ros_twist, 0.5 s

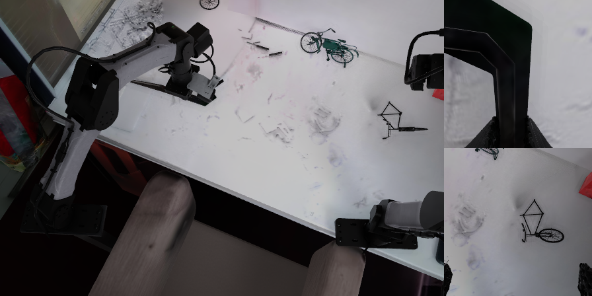R 275 -441 312, 47 1 -88, 3 -100 0, 94. L 381 117 23, 1 0 -100, -95 31 -1, 20. Camera -191 -27 973, 39 3 -92, 5 -100 -1

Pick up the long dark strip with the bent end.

right_twist: {linear: {x: 0.000, y: 0.000, z: 0.000}, angular: {x: 0.00, y: 0.00, z: 0.00}}
right_gripper: {position: 0.094}
left_twist: {linear: {x: 0.062, y: 0.021, z: -0.007}, angular: {x: 0.01, y: -0.02, z: 1.16}}
left_gripper: {position: 0.000}
